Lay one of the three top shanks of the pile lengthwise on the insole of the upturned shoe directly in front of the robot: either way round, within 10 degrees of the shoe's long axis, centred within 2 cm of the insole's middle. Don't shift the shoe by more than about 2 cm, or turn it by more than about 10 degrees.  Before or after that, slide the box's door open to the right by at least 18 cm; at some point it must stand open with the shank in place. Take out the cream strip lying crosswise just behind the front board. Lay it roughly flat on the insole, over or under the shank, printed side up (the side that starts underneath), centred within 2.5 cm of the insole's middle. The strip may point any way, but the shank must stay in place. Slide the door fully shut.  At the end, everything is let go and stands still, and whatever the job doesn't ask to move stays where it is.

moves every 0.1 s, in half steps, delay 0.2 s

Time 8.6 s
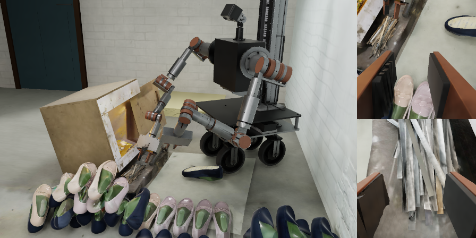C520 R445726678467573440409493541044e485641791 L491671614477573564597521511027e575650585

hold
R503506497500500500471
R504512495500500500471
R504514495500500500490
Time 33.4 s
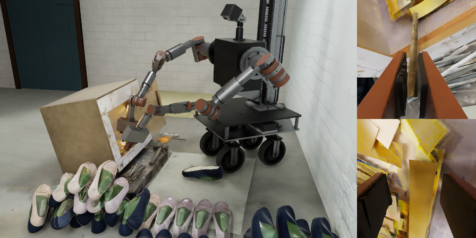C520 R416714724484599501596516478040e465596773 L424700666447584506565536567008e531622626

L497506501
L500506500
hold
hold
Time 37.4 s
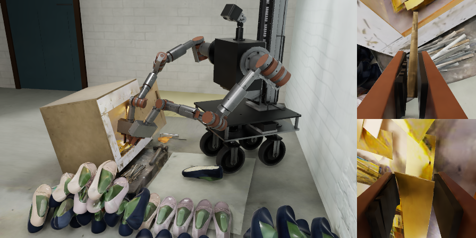C520 R417714721484599499595515474027e467596771 L439689659447584509566535566008e541633608

R528460463489522502500 L611540494528526489500
R538470465487524500500 L614554490528526487500
R556482469484526496500e490464509 L613550494528526489500
R570490472483530494500e490466511 L613550494528526489500
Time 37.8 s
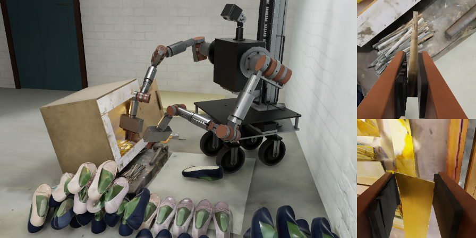C520 R422705713481598494589514457027e464585771 L461695659457584534580518557008e556643591

R577492475481526487500 L613550492528526487500
R578492473481524482500 L613550494528526487500
R582492472478518473500 L615550495528526487500
R588492468474510467500 L613548494528526487500
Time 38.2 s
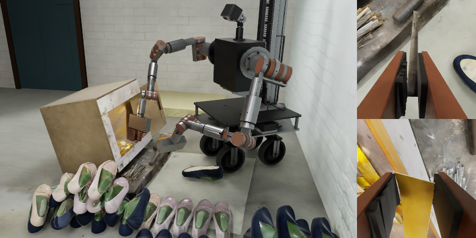C520 R438703706487598484578500437027e462579773 L486705660474576560592499540008e571646577

R591494467472506460500 L615550495528526487500
R591494467470502455500 L612548496528526487500
R584490462468506454500 L611546498528526487500
R578486460468510454500 L610546497528526487500
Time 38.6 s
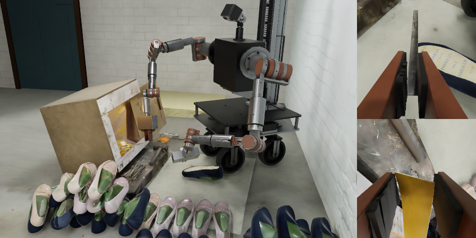C520 R457701699511593465569467436027e458582782 L511715659496562578597485517008e581647571

R568482454470516455500 L582534498521518490500
R559482454472520454500 L554526498513510492500
R547480453472522454500 L527512501508506496500
R539474446473528452500 L503502503
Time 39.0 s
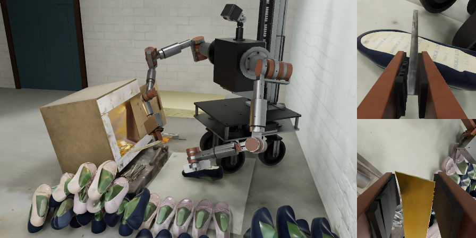C520 R473697690536573443546432443027e456599794 L532724658514547587597475497008e585650575

R532474448471530456500
R527472448470530459500
R530474451469530463500
R531476456465530468500
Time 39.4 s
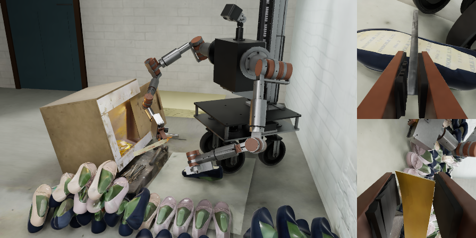C520 R481690678543544421508411455027e463619801 L534725658516545588597474495008e585651576

R534480465460530481500
R538482471454532492500
R532488482463524495500
R523498489476520496500
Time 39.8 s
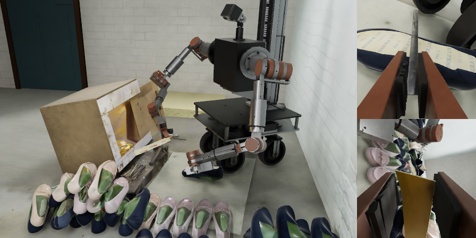C520 R486684669528511405486402484027e478640806 L534725658516545588597474495008e585651576

R515500495488510498500
hold
hold
hold
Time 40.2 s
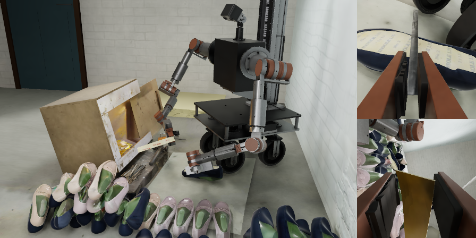C520 R491683666517495402482402502027e494652806 L534725658516545588597474495008e585651576

hold
L500518506
L500536513498502499500
L498530510
L499520504
L497510501
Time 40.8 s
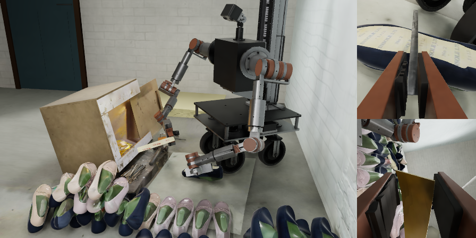C520 R491683666517495402482402502027e494652806 L534729659516545588596474495008e584653579

hold
L500500500500500500518
L502500501500500500518
L500500500500500500506
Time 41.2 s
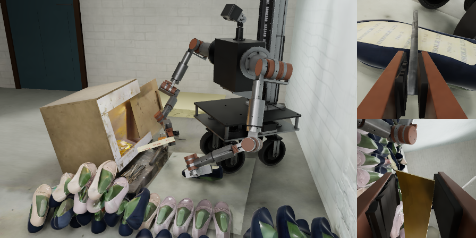C520 R491683666517495402482402502027e494652806 L534731660517545588596474495014e582653581

hold
hold
hold
L500500500487504502500
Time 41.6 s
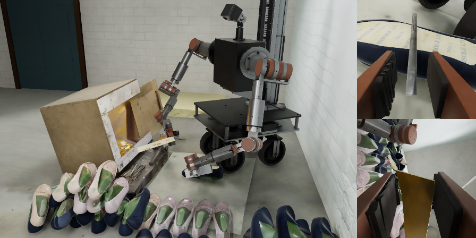C520 R491683666517495402482402502027e494652806 L534731660517545588596474495026e582653581

L501500498471508502500
L505500498454516504500
L505502493439520503500
L500500494438520505500
L499500496440520506500
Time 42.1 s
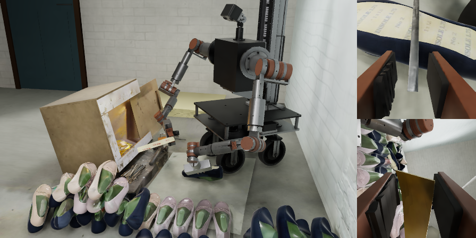C520 R491683666517495402482402502027e494652806 L534732659522568570596473496026e579650577

L503502499445518505500e460512558
L500502500447518506500e471526581
L496502505449516505500
L497502503449516505500
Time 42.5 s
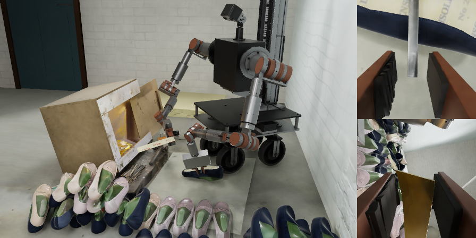C520 R491683666517495402482402502027e494652806 L534733656527592528596474494026e568648583

L499500504460514505500e484518586
L500500506474510501500e507526575
L499500508489504500500
L502500507
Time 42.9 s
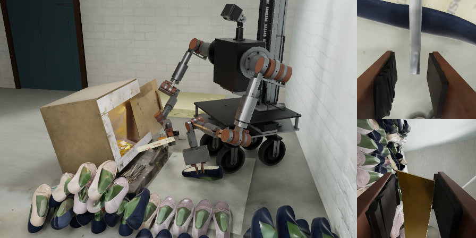C520 R491683666517495402482402502027e494652806 L534733656525597493596475492026e562651600

hold
hold
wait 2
L500500500500500500480
L500500500500500500480
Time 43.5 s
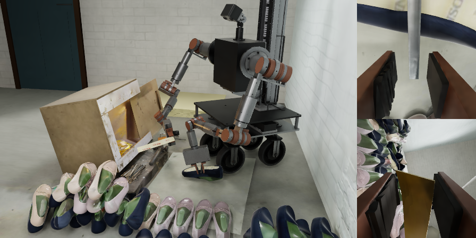C520 R491683666517495402482402502027e494652806 L534733657525596490596474492026e562652604

hold
hold
hold
hold
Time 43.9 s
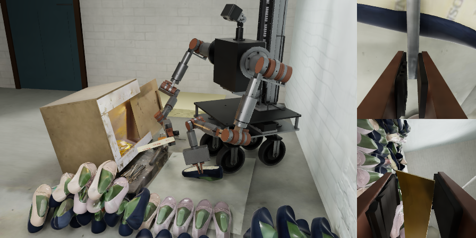C520 R491683666517495402482402502027e494652806 L534733657525596490596474492008e563652604

L502490501497494501500
L504478501496488501500
L512478507489470502500e535526534
L519482511482452504500e553538553
L524484515482448504500
L523484513482448504500
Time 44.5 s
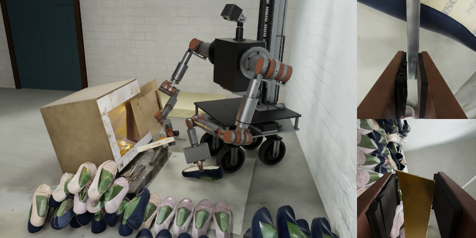C520 R491683666517495402482402502027e494652806 L535729656525596486596476511008e566655608

L522484515485448501500e540522553
L523486519487448500500e544522554
L527490525489446500500
L527492525492446499500
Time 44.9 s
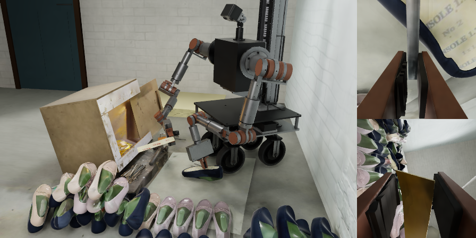C520 R491683666517495402482402502027e494652806 L540726659530594484584482551008e575660618

L525494524494446498500
L525494524496446499500
L521496518497458497500e518506502
L515498512499472497500e506502489
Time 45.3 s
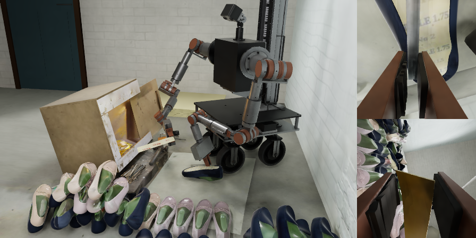C520 R491683666517495402482402502027e494652806 L546724664535593492555487582008e582663625

L507500505500488500500
hold
hold
hold
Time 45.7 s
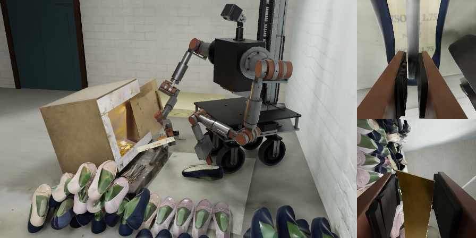C520 R491683666517495402482402502027e494652806 L548724666537593498539487591008e585664625

L503504499
L503510497
L503514497
L503514499e490498481
L503506499e489498483
